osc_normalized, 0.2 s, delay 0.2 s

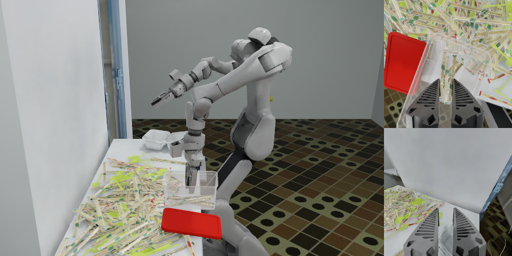R 451 -266 262, 87 11 -47, 13 -99 0, 44. L 471 323 69, 8 0 -100, -3 -100 0, 38. Camera 962 1683 860, -32 -88 -34, -94 35 0

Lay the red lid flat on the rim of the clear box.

[0.000, 0.000, 0.000, 0.000, 0.000, 0.000, 0.25, -0.081, 0.044, 0.220, 0.006, -0.007, -0.191, 0.37]
